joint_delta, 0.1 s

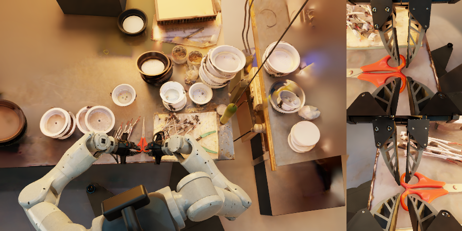R joints -111 -61 82 -114 -14 26 53, 293 -95 4, 29 62 -73, 91 -43 0, 11. L joints 33 -60 2 -82 -20 9 -51, 311 -51 4, -27 -58 -77, -91 42 0, 8. Camera 5 -115 1377, 28 -12 -95, -39 -92 0

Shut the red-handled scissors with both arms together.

R490499500493500500496494 L503505502488501503503494
